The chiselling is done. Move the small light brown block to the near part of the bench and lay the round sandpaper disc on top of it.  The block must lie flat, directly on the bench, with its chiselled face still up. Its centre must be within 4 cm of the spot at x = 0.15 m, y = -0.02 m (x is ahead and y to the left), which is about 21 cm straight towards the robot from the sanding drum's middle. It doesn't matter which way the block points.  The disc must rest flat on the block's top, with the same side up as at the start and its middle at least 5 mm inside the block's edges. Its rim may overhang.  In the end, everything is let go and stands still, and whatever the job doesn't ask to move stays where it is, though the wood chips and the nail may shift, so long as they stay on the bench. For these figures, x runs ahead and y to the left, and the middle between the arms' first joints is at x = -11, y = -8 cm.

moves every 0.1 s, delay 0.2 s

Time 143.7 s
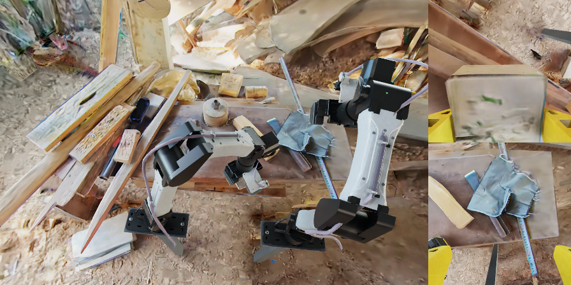C560 R584649362503590543600499494094 L523718349502600504414504450068

L502485503501499498490
L504471508502499496490
L501471507501499497490
L500473506501500497490
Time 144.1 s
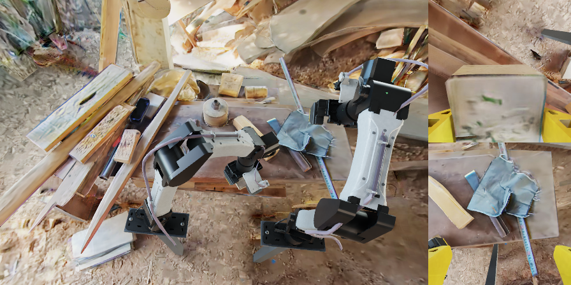C560 R584649362503590543600499494094 L523717348501600503414503449068

L502476507502500496490
L505479507502500495490
L507480508503500494490
L507480508503500494490
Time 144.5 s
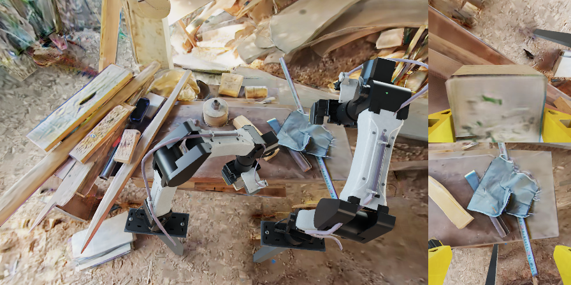C560 R584649362503590543600499494094 L520716347498600501414499448068

L507480508503500494490
L507480508503500494490
L507482507502500495490
L505489505501500497490
L502497502
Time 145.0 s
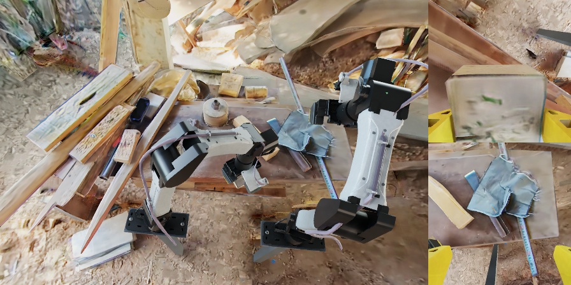C560 R584649362503590543600499494094 L521712348501600503415502448068

hold
hold
hold
L487504505499495501490
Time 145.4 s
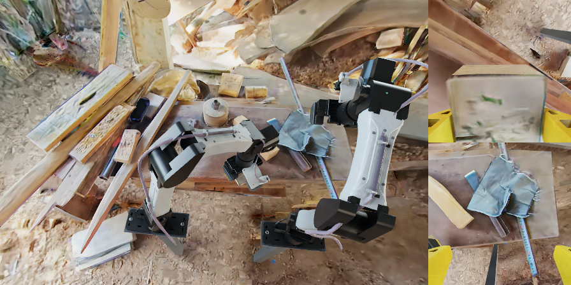C560 R584649362503590543600499494094 L522710350503600504415505448068

L475508511499490501490
L458508522499482502490
L448507529499477502490
L450510530499477501490
L455513526499479501490
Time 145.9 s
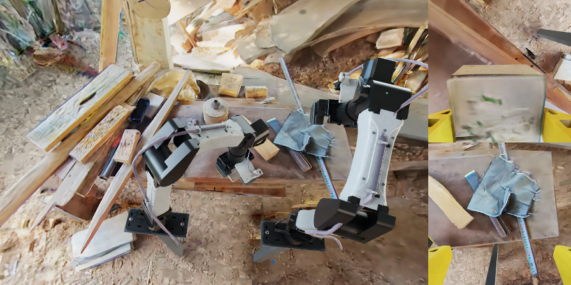C560 R584649362503590543600499494094 L513711355501600503422503438068

L467523513498489503490
L477531503496496504490
L489522500498500502490
L496514500499501501490
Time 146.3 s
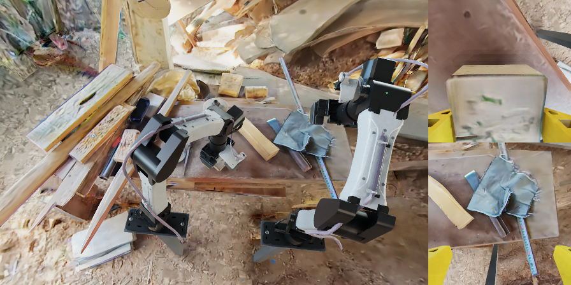C560 R584649362503590543600499494094 L499713365501600504436504423068

L497511498
L497511496
L496511496
L496511496
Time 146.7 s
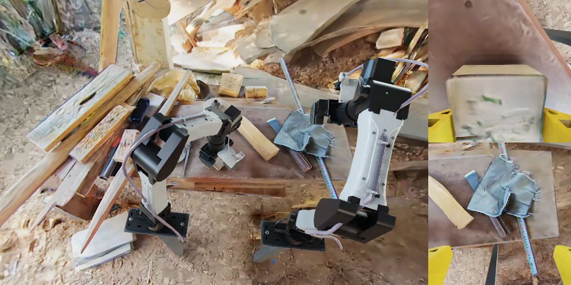C560 R584649362503590543600499494094 L498715366503600506436506423068

L496511495
L496511496
L495511495498500502490
L496509495498500502490
L497506496
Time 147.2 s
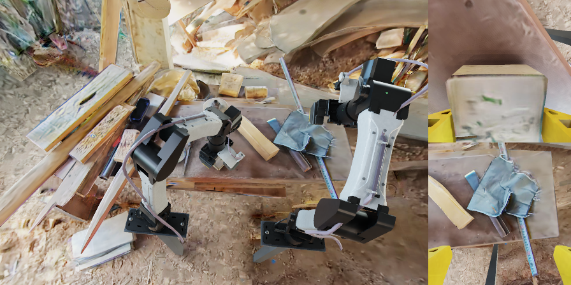C560 R584649362503590543600499494094 L498716366503600506436506424068

L497505497
L501499501499500501528
L505493505500500500528
L506486506501500499522
